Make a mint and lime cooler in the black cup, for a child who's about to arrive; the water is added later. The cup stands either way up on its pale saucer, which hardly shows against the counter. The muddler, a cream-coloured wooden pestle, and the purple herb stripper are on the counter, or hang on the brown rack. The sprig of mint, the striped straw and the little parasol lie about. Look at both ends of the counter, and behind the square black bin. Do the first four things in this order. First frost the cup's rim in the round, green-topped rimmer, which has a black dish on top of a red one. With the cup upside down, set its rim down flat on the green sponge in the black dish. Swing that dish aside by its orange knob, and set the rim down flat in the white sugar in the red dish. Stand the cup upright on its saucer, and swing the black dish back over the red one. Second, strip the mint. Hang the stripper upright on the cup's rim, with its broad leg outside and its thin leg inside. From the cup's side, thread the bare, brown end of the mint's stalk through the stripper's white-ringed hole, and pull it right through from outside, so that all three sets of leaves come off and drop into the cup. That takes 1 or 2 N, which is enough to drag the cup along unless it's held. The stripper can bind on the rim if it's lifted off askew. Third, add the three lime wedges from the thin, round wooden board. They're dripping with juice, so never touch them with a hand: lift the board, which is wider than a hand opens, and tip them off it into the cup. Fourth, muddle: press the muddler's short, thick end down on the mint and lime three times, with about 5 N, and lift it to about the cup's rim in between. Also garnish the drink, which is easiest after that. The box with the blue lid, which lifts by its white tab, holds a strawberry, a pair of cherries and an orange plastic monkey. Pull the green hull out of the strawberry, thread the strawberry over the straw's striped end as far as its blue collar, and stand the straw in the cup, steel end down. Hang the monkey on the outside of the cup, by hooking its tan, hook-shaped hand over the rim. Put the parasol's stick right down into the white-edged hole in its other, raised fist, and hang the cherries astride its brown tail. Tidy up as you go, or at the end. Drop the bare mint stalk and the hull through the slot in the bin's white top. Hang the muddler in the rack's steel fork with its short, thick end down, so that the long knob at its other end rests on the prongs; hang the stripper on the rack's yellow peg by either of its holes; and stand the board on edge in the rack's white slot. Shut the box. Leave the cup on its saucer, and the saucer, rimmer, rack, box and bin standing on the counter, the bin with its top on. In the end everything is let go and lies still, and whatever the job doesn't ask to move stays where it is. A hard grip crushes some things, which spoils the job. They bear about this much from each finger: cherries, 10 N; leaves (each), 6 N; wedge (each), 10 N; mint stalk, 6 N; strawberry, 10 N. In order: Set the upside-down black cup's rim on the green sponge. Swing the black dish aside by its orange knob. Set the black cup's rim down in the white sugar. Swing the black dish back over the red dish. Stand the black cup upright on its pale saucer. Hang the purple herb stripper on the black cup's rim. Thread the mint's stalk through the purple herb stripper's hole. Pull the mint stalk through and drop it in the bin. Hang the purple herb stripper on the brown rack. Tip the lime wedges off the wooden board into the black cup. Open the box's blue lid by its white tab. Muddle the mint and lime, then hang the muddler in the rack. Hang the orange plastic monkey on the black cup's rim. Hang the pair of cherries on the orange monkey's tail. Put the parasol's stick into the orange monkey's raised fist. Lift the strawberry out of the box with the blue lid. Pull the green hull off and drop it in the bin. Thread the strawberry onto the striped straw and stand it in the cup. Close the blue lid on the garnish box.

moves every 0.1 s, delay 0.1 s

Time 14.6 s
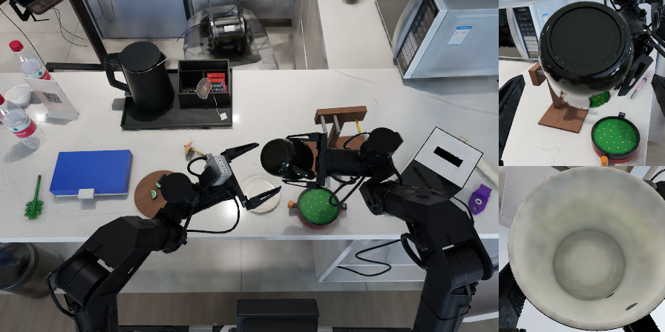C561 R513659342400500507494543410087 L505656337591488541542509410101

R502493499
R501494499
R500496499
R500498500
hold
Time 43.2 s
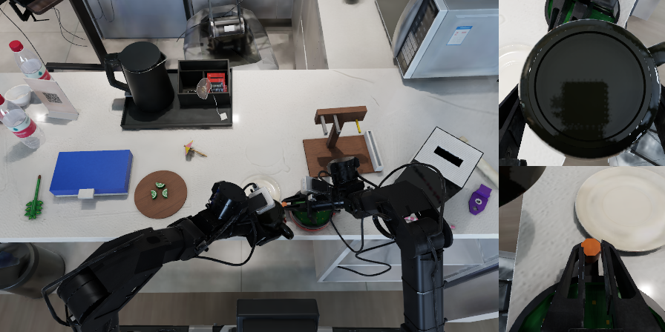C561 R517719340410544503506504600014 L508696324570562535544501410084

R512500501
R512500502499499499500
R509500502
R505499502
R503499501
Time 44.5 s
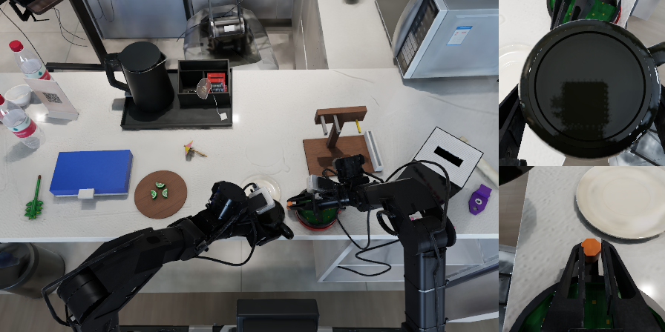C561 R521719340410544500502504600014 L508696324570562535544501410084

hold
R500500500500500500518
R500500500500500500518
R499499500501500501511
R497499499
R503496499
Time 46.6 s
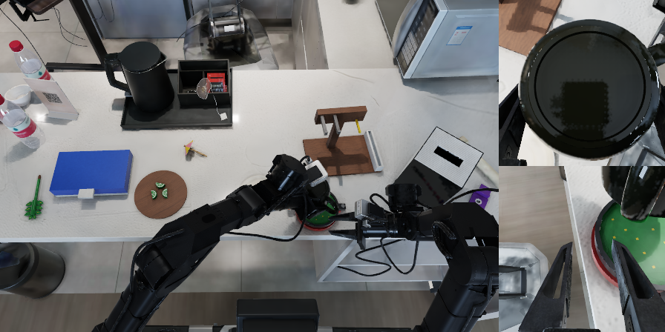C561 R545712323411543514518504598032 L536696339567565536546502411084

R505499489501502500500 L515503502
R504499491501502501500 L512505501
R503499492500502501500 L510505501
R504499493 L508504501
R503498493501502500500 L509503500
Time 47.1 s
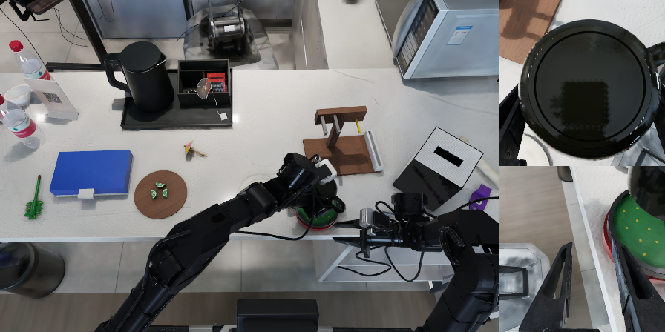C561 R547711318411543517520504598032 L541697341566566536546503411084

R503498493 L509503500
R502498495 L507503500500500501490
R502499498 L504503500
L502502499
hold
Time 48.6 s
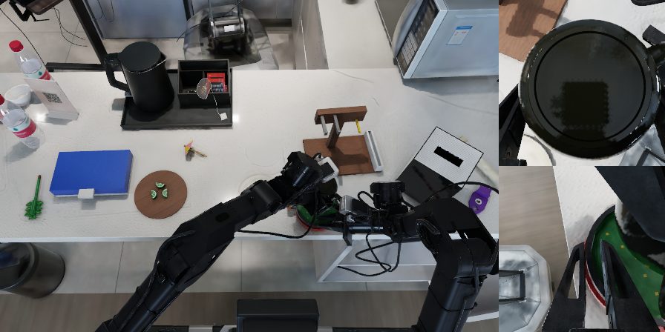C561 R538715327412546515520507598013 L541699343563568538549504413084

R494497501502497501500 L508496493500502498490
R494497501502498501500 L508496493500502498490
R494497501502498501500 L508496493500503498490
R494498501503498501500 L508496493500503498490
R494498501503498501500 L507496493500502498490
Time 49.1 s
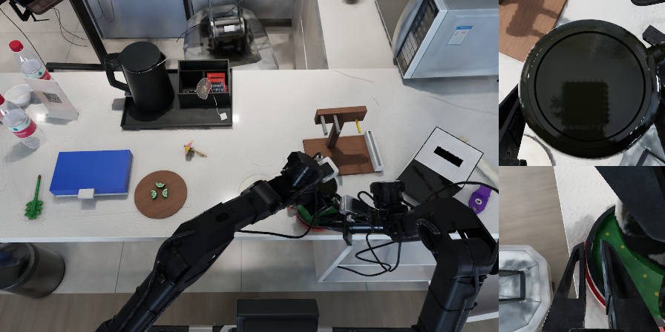C561 R538715327412545514519507598013 L541699343563568538549504413084

R494498501502498501500 L508496493500503498490
R494497501502498501500 L508496493500503498490
R494498501502498501500 L507496493500502498490
R494498501502498501500 L507496493500503498490
R494497501502498501500 L508496493500503498490
R494497501502498501517 L503492496500503498490
R494498501502497501517 L498489498500503498490
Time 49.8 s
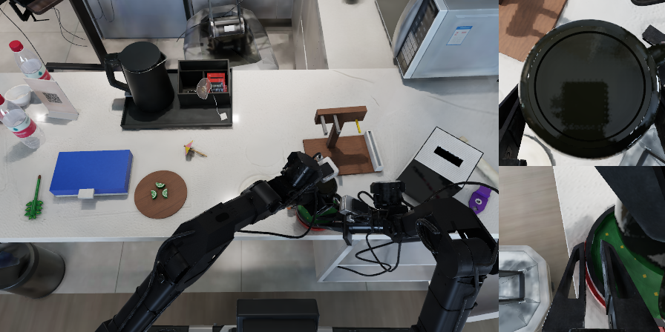C561 R538715327412545515519506598017 L541699343563568538549504413084

R494498501502498501509 L495487500501502498490
R495498501 L491488503
R495499500 L481488502
R498500500 L471489501
L467491498
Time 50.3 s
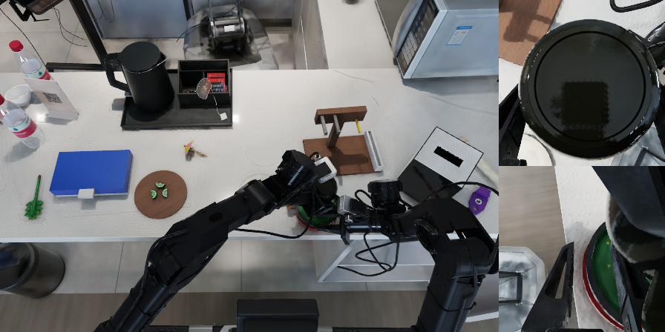C561 R537714327411544514517504598029 L540695341567566535545502411084

L468492497501497500490
L473494492
L475497489
R500496507500499500500 L475498489
R500491513 L475499490501497501490
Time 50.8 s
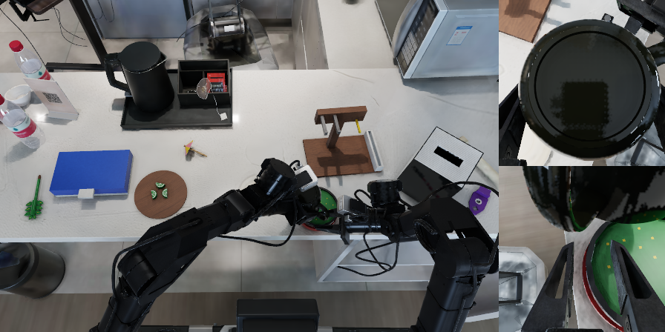C561 R536714327411544513517505598029 L529694334567565535545502411084

R496492518501496500500 L477499491501497501490
R493496518501495500500 L480499493
R493499516500496500500 L483498495
R494499509500497500500 L487499499
R495499507500497500500 L488499500501498502490
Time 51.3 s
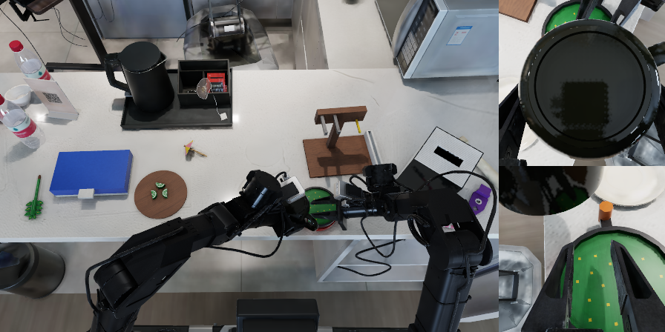C561 R535712334411544509512504599029 L522694328567565535545502411084

R495500506501497500500 L487501500501498502490
R496500506500497500500 L487502500501497501490
R496500505 L488502500501497501490
R496500506500498501500 L488501500
R495500506501497501500 L488501500
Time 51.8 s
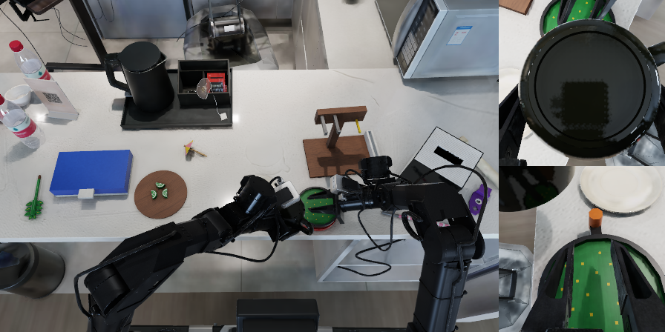C561 R533712338410543505507503600029 L519694326567565535545502411084

R497501504 L490500502
R498500501 L492501504
L493501505
L493502505
L494502505500498502490
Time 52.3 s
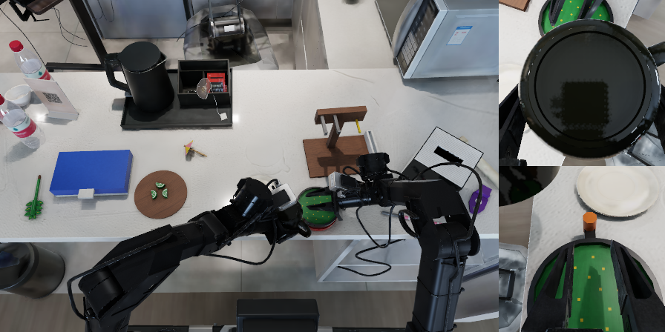C561 R532712339410543504505503600029 L518694324567565535545502411084

L494501505
L495501504
L497500504
L498500503
L499500501
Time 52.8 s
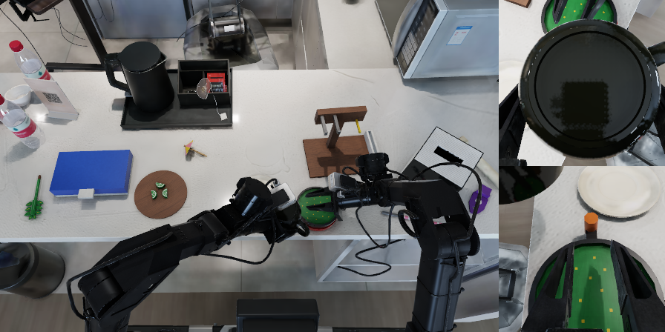C561 R532712339410543503505503600029 L517694325566566536546502411084

L499501500
hold
R491507501499500499500
R485512501498500498500
R483514500
R487512500499499499500
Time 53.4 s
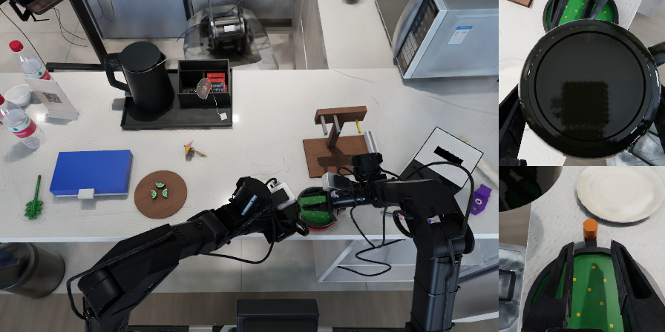C561 R528714340410544503505504600029 L517694325566566536546503411084

R490509500
R491507500
R492505501
R493506500
R494506500
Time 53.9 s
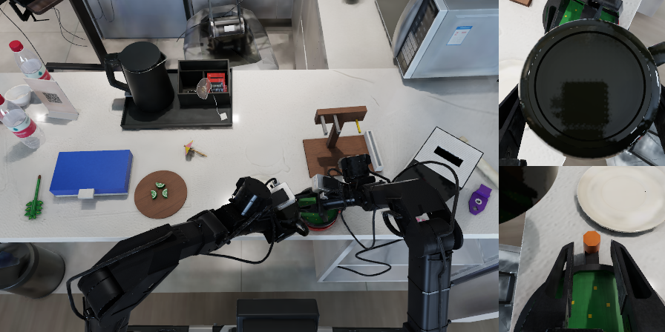C561 R523717340410544502504504600029 L517694325566566536546503411084

R494506499
R494506499
R496505499
R499503500
hold
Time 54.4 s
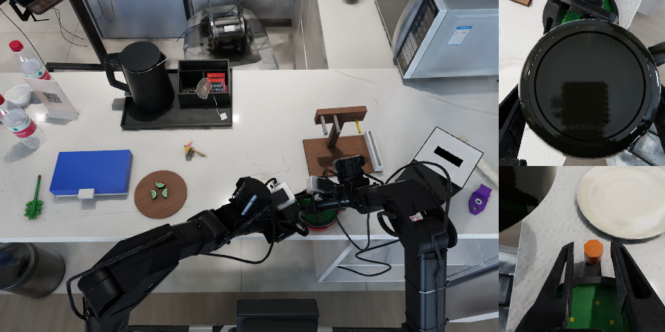C561 R521718340410544501504504600029 L517694325566566536546503411084

hold
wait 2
R500501500499500500484
R500501500499500500484
R500501500500500500491
R500500500
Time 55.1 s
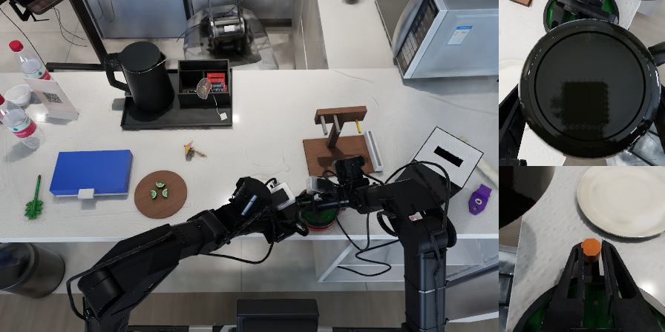C561 R521719340410544501504505600015 L517694325566566536546503411084

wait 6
R501499509500506499500
R502498518500513498500
R504498523501516498500
R505498524501517498500
R508498525500518498500
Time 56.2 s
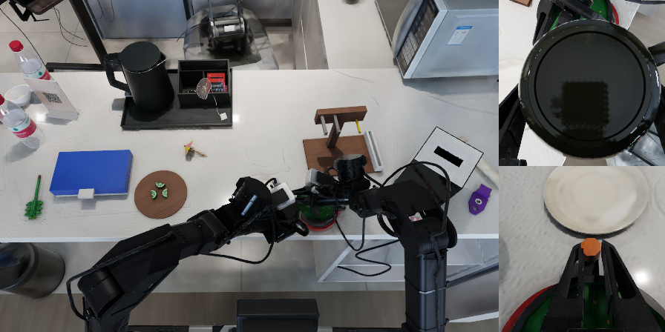C561 R521719347413547517522506597015 L517694325566566536546503411084

R510498525500518498500
R512498524500518498500
R514498523500518498500
R516498522500518499500
R518498522500518499500
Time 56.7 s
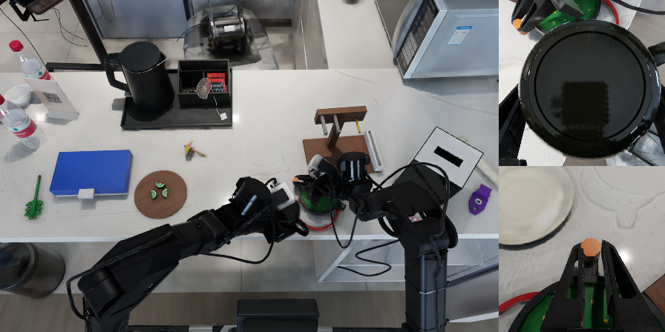C561 R527719360426551543553506585015 L517694325566566536546503411084

R520498521500518498500
R521498520499518498500
R523498517499518499500
R524498516499518499500
R526498514499518499500
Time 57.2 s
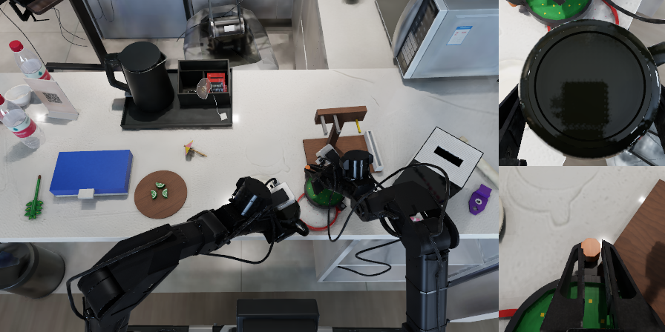C561 R536719370445554564578505563015 L517694325566566536546503411084

R526499512498518499500
R527499510498519499500
R528498509498519499500
R528497507498518499500
R528498505498518499500
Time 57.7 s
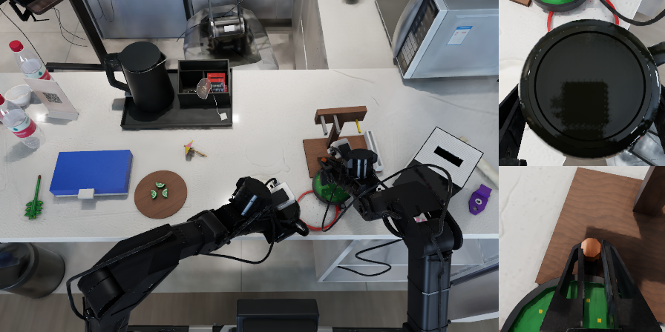C561 R549719375469557576594505534015 L517694325566566536546503411084

R529498502498518499500
R528498501498517499500
R518497500499510500500
R516498499500509500500
R518498499499511500500
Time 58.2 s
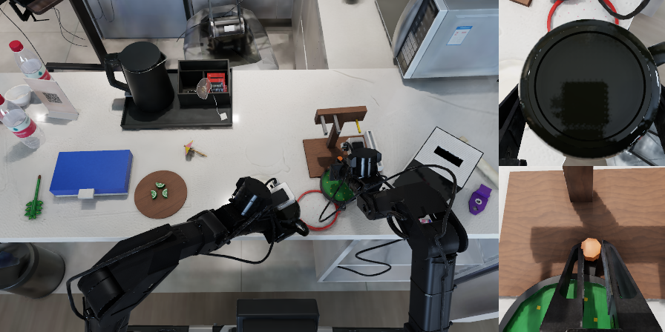C561 R560719376490560579600505508015 L517694325566566536546503411084

R517498498499511500500
R513498498499508500500
R510498498500506500500
R510497499500506500500
R510498498500506500500
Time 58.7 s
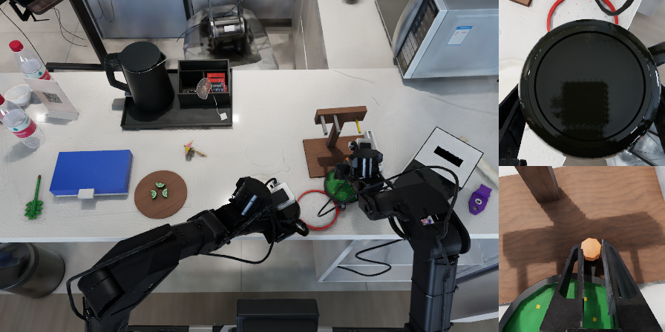C561 R566719375502561579600505493015 L517694325566566536546503411084

R510498498500506500500
R510497498500506500500
R509497499499504500500
R506497500
R504498500
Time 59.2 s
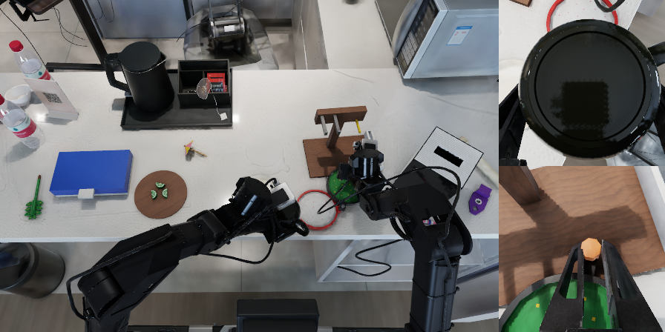C561 R569719374508562578599505486015 L517694325566566536546503411084

R503498500
R503498500
R503498501
R503498501
R502498500
R502498500
hold
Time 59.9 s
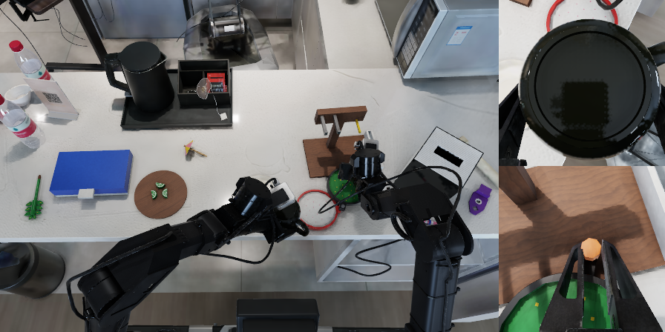C561 R570719374508563577599505485015 L517694325566566536546503411084

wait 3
L513502508
L526504516
L525506515
L526510513
L530510514
